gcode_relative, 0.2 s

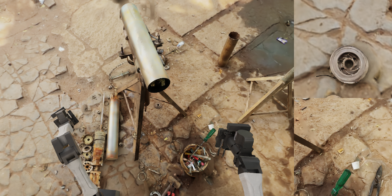R 334 -304 415, 74 3 -67, 2 -100 -2, 73. L 464 638 75, 45 44 -78, 71 -71 1, 74. Camera 39 75 1387, 46 3 -89, 7 -100 1

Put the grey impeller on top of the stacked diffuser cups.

T2 G91 G1 X0.6 Y-0.4 Z-0.5 A0.4 B0.0 C0.1 S74.0
